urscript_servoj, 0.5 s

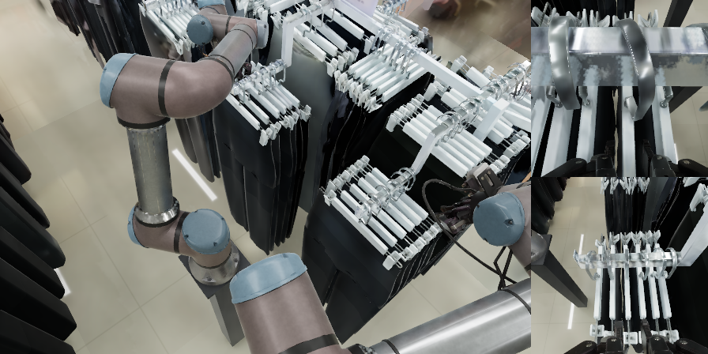R joints 73 -103 98 -76 -63 -289, 417 -116 1322, 0 47 -88, 100 1 0, 21. L joints 129 -72 90 -92 -109 -47, 378 623 1135, -1 -42 -91, -100 1 0, 30. Camera -163 -208 2127, 34 43 -84, 79 -62 0
servoj([1.2660, -1.7929, 1.7180, -1.3319, -1.0974, -5.0495]) # right
rq_move(194) # right
servoj([2.2547, -1.2510, 1.5740, -1.5976, -1.9027, -0.8144]) # left
rq_move(169) # left

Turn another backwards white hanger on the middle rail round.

rq_move(196) # right
servoj([2.2535, -1.2506, 1.5774, -1.6015, -1.9037, -0.8156]) # left
rq_move(255) # left
